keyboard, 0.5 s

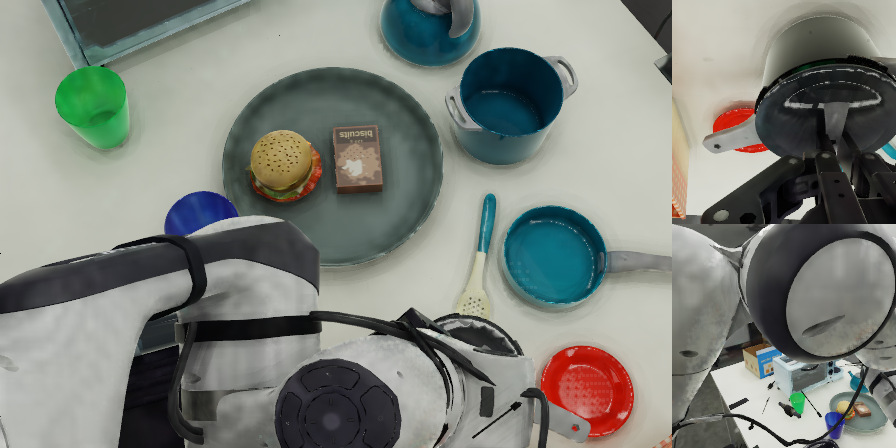R 124 801 181, 37 88 29, -61 0 79, 11. Camera 918, 0 93 38, 100 0 0

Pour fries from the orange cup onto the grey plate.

> z25
